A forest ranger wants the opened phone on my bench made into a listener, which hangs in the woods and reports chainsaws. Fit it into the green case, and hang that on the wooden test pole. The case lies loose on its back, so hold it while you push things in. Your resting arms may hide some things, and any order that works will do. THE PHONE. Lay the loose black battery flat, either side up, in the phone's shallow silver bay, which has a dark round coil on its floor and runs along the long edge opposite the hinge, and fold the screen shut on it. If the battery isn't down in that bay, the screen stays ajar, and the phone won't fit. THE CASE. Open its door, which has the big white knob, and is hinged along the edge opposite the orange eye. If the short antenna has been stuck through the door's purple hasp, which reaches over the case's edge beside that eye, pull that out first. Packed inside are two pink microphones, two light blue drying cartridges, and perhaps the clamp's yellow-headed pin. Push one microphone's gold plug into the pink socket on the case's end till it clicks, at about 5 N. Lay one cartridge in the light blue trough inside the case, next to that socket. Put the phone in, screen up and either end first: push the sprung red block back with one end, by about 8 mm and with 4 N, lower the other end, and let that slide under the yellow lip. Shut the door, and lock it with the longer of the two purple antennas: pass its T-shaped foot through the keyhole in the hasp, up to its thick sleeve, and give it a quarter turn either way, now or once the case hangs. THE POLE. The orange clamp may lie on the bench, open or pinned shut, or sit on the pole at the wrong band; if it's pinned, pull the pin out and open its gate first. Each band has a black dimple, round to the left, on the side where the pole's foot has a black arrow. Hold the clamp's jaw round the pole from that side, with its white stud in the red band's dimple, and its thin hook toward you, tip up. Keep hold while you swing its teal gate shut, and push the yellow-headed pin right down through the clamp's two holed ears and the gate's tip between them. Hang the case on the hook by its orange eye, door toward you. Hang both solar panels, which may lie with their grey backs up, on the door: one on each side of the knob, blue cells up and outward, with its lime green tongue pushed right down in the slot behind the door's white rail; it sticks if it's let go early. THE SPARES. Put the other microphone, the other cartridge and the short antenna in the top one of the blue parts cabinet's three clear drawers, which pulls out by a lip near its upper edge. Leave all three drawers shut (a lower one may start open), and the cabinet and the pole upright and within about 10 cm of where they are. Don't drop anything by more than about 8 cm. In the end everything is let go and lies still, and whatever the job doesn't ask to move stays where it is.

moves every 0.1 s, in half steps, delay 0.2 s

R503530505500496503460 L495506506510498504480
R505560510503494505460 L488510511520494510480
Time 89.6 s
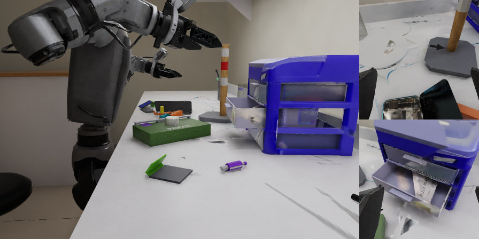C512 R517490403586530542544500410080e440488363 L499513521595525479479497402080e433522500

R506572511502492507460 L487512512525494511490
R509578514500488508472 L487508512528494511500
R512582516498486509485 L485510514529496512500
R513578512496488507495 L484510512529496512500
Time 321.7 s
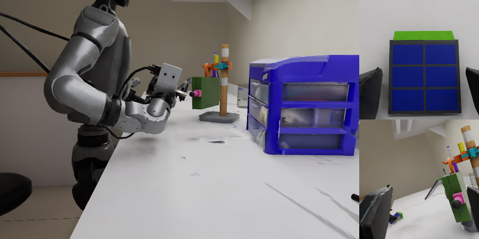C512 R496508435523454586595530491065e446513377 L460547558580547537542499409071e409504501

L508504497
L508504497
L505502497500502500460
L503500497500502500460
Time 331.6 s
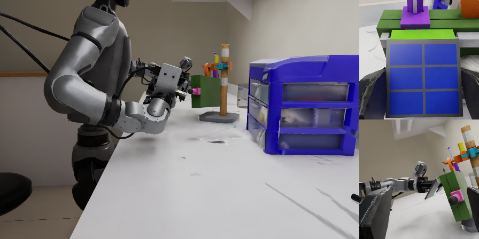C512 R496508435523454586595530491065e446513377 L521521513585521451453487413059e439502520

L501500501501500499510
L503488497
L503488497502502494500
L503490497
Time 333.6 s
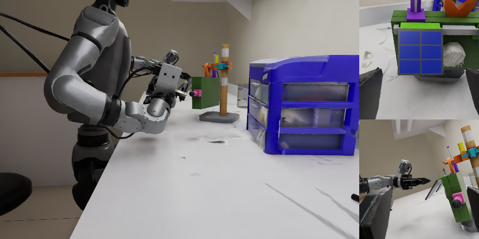C512 R496508435523454586595530491065e446513377 L506513522585522453454489412071e428495520

L496498507
L498502506
L498502506
L499502504
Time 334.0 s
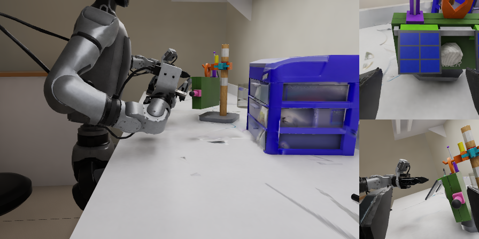C512 R496508435523454586595530491065e446513377 L505512523585521452454489412071e427494520

L499502504
L499502504
L499502504
hold
hold
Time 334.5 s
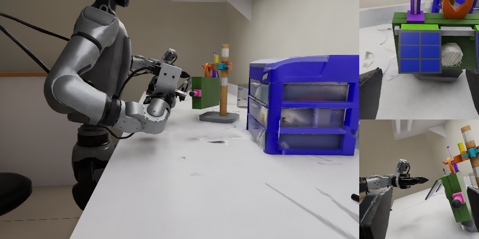C512 R496508435523454586595530491065e446513377 L505512523586521453454488412071e427494520

hold
hold
hold
hold
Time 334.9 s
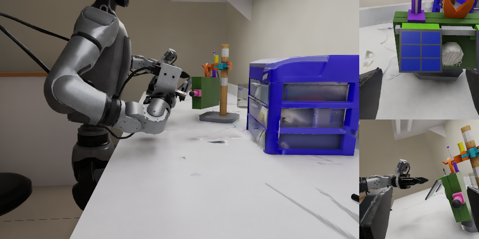C512 R496508435523454586595530491065e446513377 L505513523586521453454488412071e427494520

hold
hold
hold
hold
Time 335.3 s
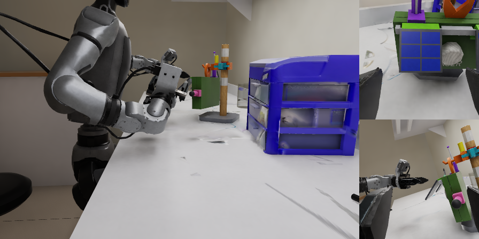C512 R496508435523454586595530491065e446513377 L505513523586521453454488412071e427494520

hold
hold
hold
hold
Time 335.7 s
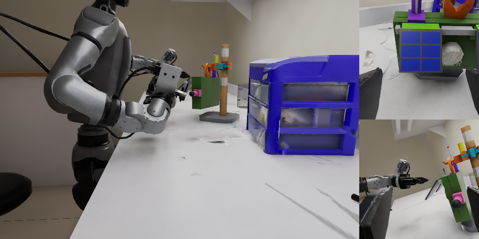C512 R496508435523454586595530491065e446513377 L505513523586521453454488412071e427494520

done
